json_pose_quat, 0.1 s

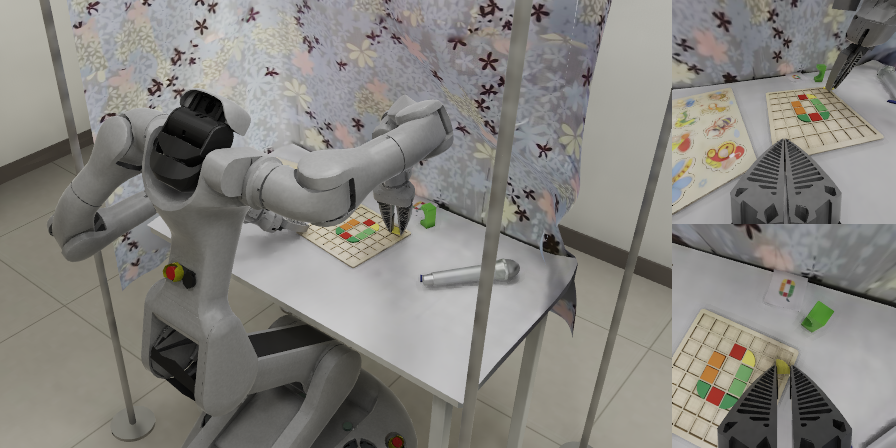R 586 -13 36, 21 6 -98, 28 -96 0, 22. L 451 194 19, 75 -25 -61, -32 -95 0, 0. Camera -855 -990 1234, 64 52 -56, 63 -77 0
{"right": {"position": [0.586, -0.013, 0.036], "rotation": [0.014, -0.984, -0.141, -0.108], "gripper": 0.022}, "left": {"position": [0.451, 0.194, 0.019], "rotation": [0.072, 0.885, -0.146, 0.437], "gripper": 0.000}}

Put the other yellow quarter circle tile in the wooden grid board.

{"right": {"position": [0.588, 0.005, 0.041], "rotation": [0.027, -0.968, -0.225, -0.111], "gripper": 0.019}, "left": {"position": [0.449, 0.194, 0.017], "rotation": [0.073, 0.886, -0.145, 0.434]}}
